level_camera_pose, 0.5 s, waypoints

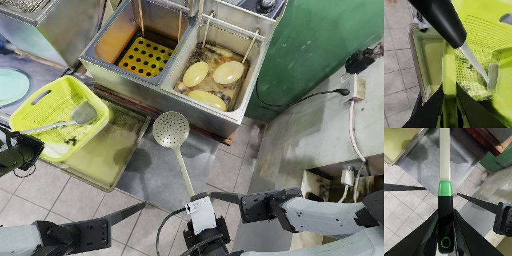R 60 564 -77, -12 92 37, 94 -1 33, 26. L -488 666 144, -20 86 46, 51 -31 80, 12. Camera 801, 7 95 31, 100 -7 0
R515641231488592537594499533026 L378667286480586546551469580012

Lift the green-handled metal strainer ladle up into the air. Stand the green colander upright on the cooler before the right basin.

R516634231488592539595499532000 L378666286480586547552468579000
